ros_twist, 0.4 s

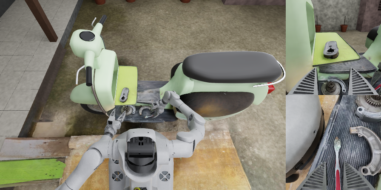R 460 -111 35, -13 39 -91, 96 29 -1, 37. L 368 171 306, 91 -21 -36, -21 -98 2, 75. Camera -185 -4 1423, 54 -1 -84, -1 -100 1

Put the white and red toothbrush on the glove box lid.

right_twist: {linear: {x: 0.005, y: 0.002, z: -0.044}, angular: {x: -0.01, y: 0.00, z: 0.01}}
right_gripper: {position: 0.029}
left_twist: {linear: {x: 0.000, y: 0.000, z: 0.000}, angular: {x: 0.00, y: 0.00, z: 0.00}}
left_gripper: {position: 0.075}
